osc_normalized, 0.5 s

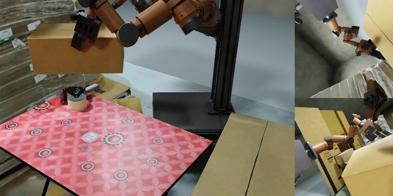R 650 -46 324, -20 97 13, -31 -18 93, 150, tips -93 -45 167, -191 -207 95, -166 -230 94, -37 -90 43, -19 -109 36. L 708 212 369, -3 -99 16, -22 -15 -96, 151, tips -97 46 167, -192 210 93, -166 233 92, -37 91 42, -18 109 35. Base. Camera 361 2172 946, -1 -87 -49, -100 1 0

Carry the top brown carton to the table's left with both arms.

[0.004, 0.003, 0.155, 0.000, 0.000, 0.000, -1.00, 0.000, 0.000, 0.000, 0.000, 0.000, 0.000, 0.000, 0.000, 0.000, 0.000, 0.000, 0.000, 0.000, 0.000, 0.000, -0.001, 0.001, 0.152, 0.000, 0.000, 0.000, -1.00, 0.000, 0.000, 0.000, 0.000, 0.000, 0.000, 0.000, 0.000, 0.000, 0.000, 0.000, 0.000, 0.000, 0.000, 0.000, 0.000, 0.000, 0.000]
